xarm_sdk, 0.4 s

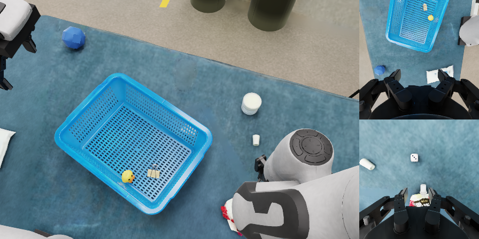R 341 -190 51, 3 -3 -100, -66 -75 0, 48. L 331 384 337, 1 2 -100, -100 2 -1, 85. Camera 80 -39 892, 40 14 -91, 32 -95 0
right.set_servo_cartesian([341.0, -189.8, 50.7, -179.9, -2.3, -41.7])
right.set_gripper_position(480)
left.set_servo_cartesian([330.9, 384.2, 336.9, -179.3, 1.0, -90.9])
left.set_gripper_position(849)

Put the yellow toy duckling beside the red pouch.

right.set_servo_cartesian([312.0, -98.1, 144.1, -179.8, -1.7, -34.8])
right.set_gripper_position(483)
left.set_servo_cartesian([330.8, 384.3, 337.0, -179.3, 1.0, -90.9])
